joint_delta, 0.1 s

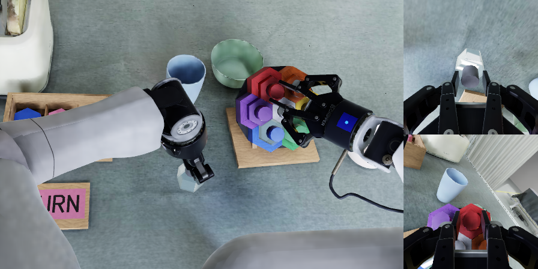R joints -31 -32 52 -82 83 -8 2, 497 -116 152, 73 61 -32, 66 -48 58, 33. L joints -58 17 -85 -74 151 10 58, 405 45 63, 9 -23 -97, 92 39 0, 41. Camera -24 178 845, 53 -17 -83, -11 -99 13

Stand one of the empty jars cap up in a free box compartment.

R506492497485497502507499 L502499499502498500497459
